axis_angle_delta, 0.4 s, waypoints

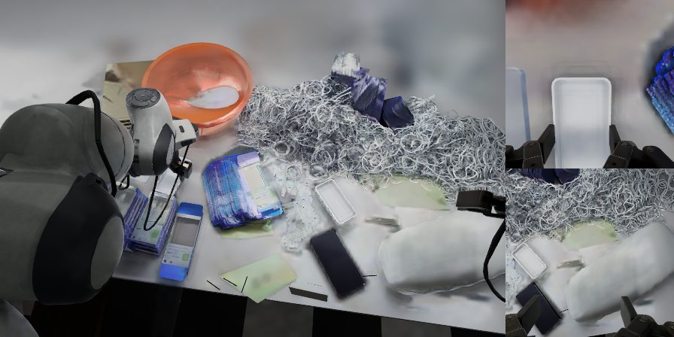R 399 -361 345, 33 -6 -94, -17 -99 0, 88. L 554 318 25, -1 3 -100, -25 -97 -3, 63. Camera 152 30 898, 46 6 -89, 12 -99 0

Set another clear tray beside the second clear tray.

right rotation: -0.63 0.69 0.34 0.1; gripper: 8.7
left position: 0.5 0.1 -0.4; rotation: -0.95 -0.30 -0.04 2.0; gripper: 6.2
